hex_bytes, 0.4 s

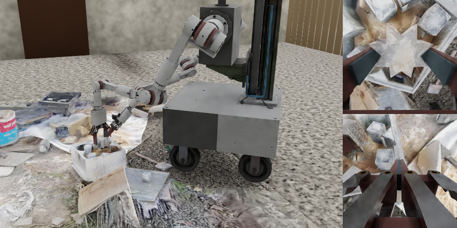R -370 845 1964, -63 73 -26, -38 1 93, 0. L -387 833 1839, 1 100 -1, 57 0 82, 68. Base. Camera 995, 0 34 94, 100 0 0

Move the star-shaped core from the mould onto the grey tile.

7E48048067E77C1809FFF54C8AE477808817956A49800800800
